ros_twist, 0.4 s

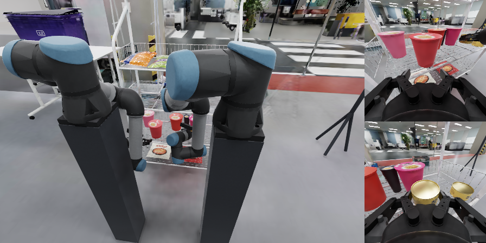R 551 -94 -465, 82 -43 -37, -46 -89 1, 71. L 459 251 -489, 81 -42 -41, -47 -88 -1, 85. Camera -466 -144 323, 82 12 -57, 14 -99 0

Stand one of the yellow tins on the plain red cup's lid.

right_twist: {linear: {x: -0.005, y: 0.050, z: 0.020}, angular: {x: 0.00, y: -0.01, z: 0.20}}
right_gripper: {position: 0.031}
left_twist: {linear: {x: 0.000, y: 0.000, z: 0.000}, angular: {x: 0.00, y: 0.00, z: 0.00}}
left_gripper: {position: 0.085}
